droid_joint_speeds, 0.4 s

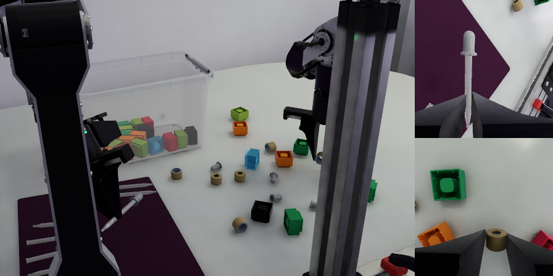R joints 7 106 60 -44 0 59, 304 -255 32, 0 0 -100, -79 -61 0, 20. L joints -8 110 73 -75 20 48, 244 195 83, -40 -28 -87, -70 -52 48, 5. Camera -355 355 518, 79 -42 -46, -47 -88 0

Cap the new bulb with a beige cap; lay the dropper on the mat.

[-0.01, -0.06, 0.02, -0.06, -0.03, -0.01, 1.00, 0.00, 0.00, 0.00, 0.00, 0.00, 0.00, 1.00]
